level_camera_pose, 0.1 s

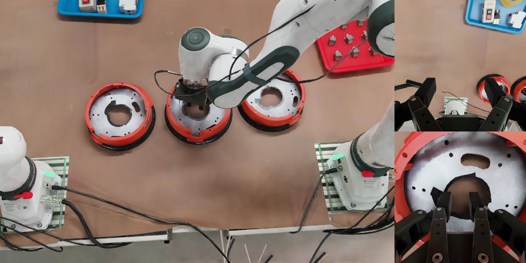R -9 1033 474, -1 100 0, 96 1 -29, 28. L -556 639 760, 0 100 -8, 99 1 13, 83. Camera 1085, 0 94 34, 100 0 0
R498758368499600500596501471028 L361660440500600492599501513083

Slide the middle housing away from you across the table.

R497762369500600500596500471020
